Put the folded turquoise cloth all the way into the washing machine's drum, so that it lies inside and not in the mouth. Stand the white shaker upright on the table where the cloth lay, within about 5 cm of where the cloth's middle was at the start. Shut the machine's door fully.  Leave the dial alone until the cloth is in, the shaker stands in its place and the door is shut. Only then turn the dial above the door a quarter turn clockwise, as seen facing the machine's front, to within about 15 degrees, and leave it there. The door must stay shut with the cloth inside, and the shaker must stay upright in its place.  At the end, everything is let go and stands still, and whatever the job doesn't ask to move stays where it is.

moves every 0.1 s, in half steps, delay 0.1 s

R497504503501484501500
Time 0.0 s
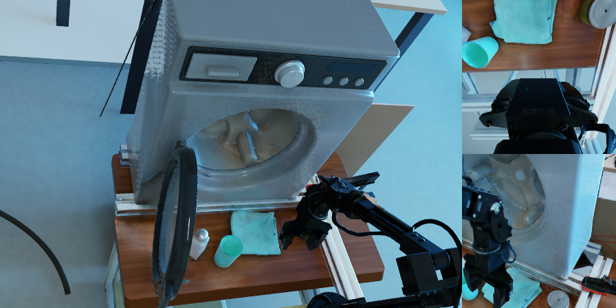C550 R598707364499599483401496484050

R490506513506470503500
R487508516507464504500
R487510516507464504500
R489508517507464504500
R487510516507464504500
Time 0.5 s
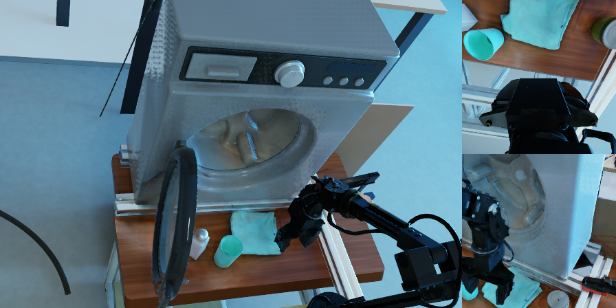C550 R596708365499599485409493459050

R490510516506464503500
R490508516507464504500
R490508516509464503500
R489510517509464503500
R489510517507462504500
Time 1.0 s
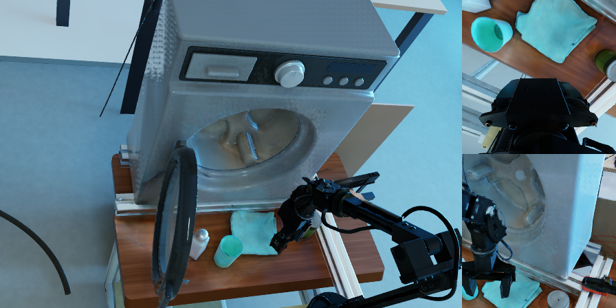C550 R593711367501599488427493432050

R489510517507462504500
R489510517509464503500
R487512516506464503500
R487514516506462503500
R489516517507464504500
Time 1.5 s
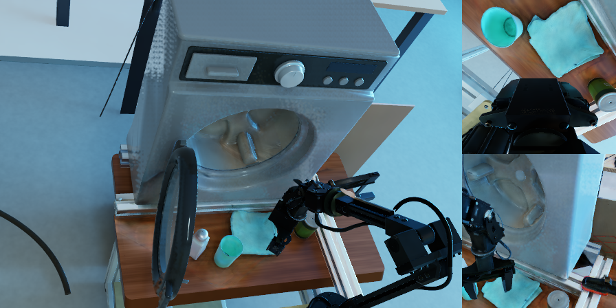C550 R591715369502600491454493411050

R487518516507464504500
R487520516507464504500
R486528514506464503500
R486536514506464503500
R489538511503472503500
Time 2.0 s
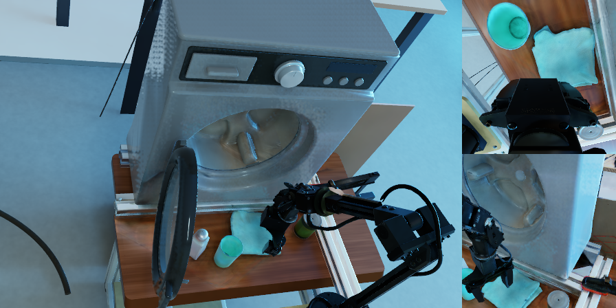C550 R589720371501600496487497401050

R492532509503484503500
R494526509503490503500
R493520507503492503500
R493516507503496503500
R493514507503496503500
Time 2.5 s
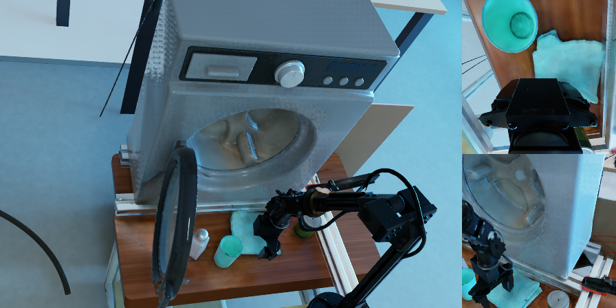C550 R588727372502600497503497400050

R493512507
R493512507503496503500
R494512509503496503500
R496510507
R496504507
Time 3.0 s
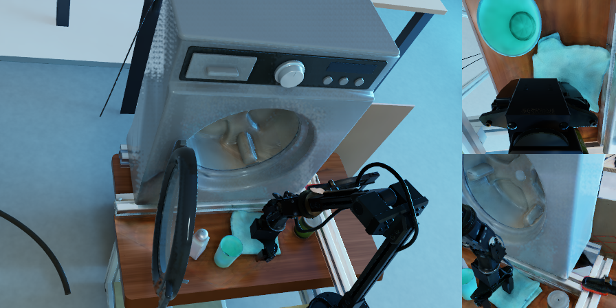C550 R588730372502600498508498400050

R493500507
R493498507
R494498509
R496500507
R496500507
R497500506
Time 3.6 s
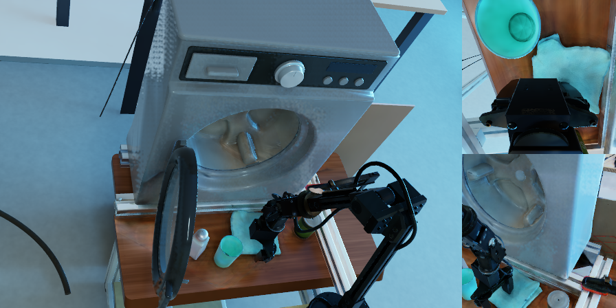C550 R587731372501600498507498400050

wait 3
R500512500
R501528496
R501522496500500500460
R501508496499498499460
R503502494499498499463
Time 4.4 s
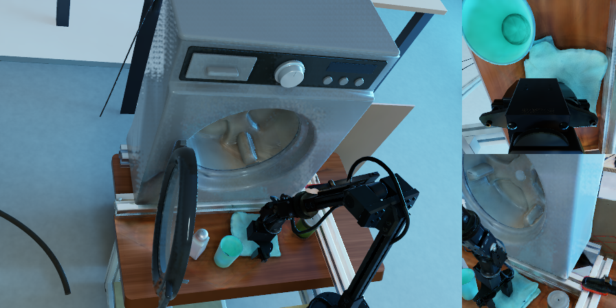C550 R587734374500600500507500400028

R501502496499500499482
R501502496499500499492
R501502496499500499492
R501502496499498499492
R501458504
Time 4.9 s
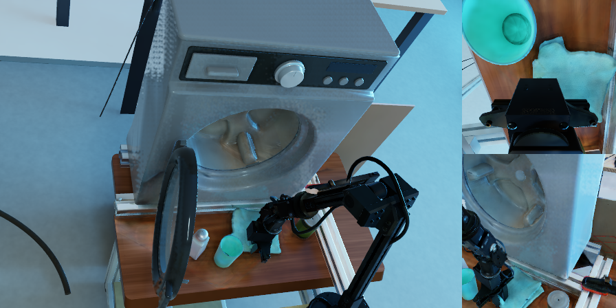C550 R587734373500600500507500400009

R502416510
R496392524507498504492
R492390528514498506492
R488396530524492510492
R480404528533488512492
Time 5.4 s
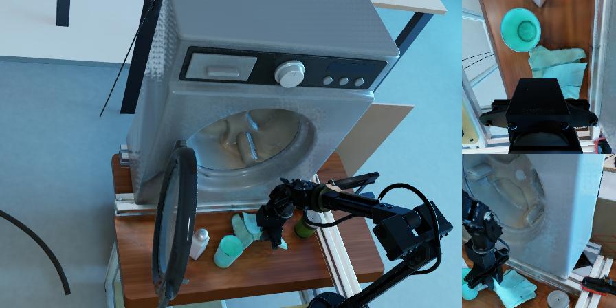C550 R586716373499600499510500401009

R479418524535488512492
R478428520535486512492
R476438516533484512492
R476442516534484514492
R478444517535484512492
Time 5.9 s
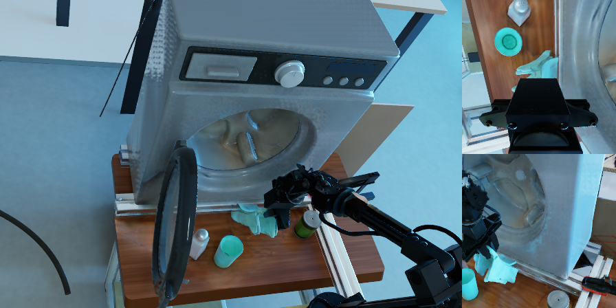C550 R581700378487596523517525405009

R476444516535484512492
R478448514535484512492
R476446513535484512492
R477446512535486512492
R477446512534486514492
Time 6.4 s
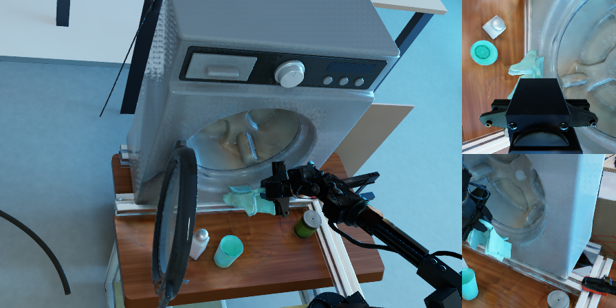C550 R575688382472584547523553419009

R487464507521490507492
R497484503509496503492
R499492501
R499492501
R500492503
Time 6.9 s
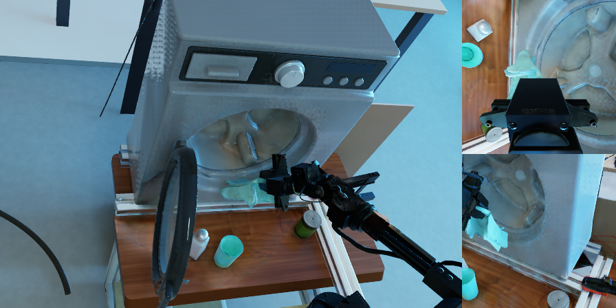C550 R573683383466577554526563427009

R500492503
R499494501
R500496500
R500498500
hold
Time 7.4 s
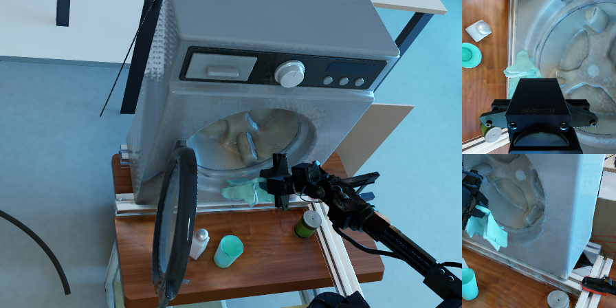C550 R573682383465576555526564428009

hold
hold
R486494526503502503492
R469486551509502506492
R462484564511502506492
R478494540506500503492
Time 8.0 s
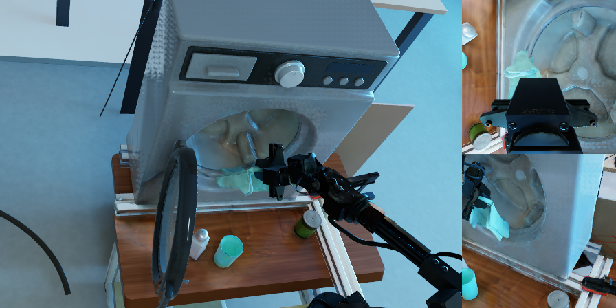C550 R569680389463572558524568431009

R479498541504500501492
R472496557507502504492
R467496571507504504492
R481500543
R482502544504502501492
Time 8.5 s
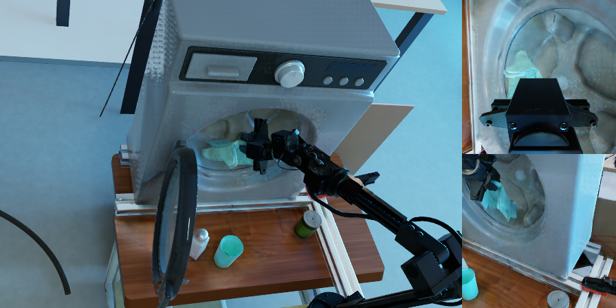C550 R561679401461567563522573435009

R477504558506502503492
R471504572507504504492
R484508545
R485522538496504499492
R484538545493504496492
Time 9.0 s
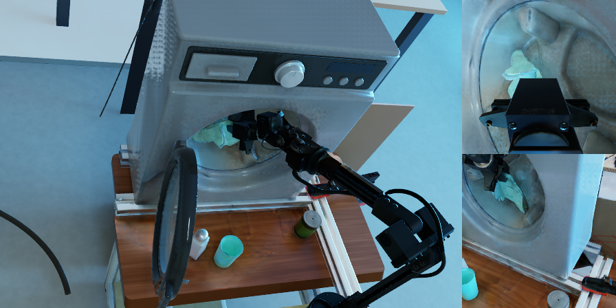C550 R556679412460564566519576438009

R493556527484502493492
R508568500480500489492
R518562476481500487492
R518556464482500490492
R515538470487500493492
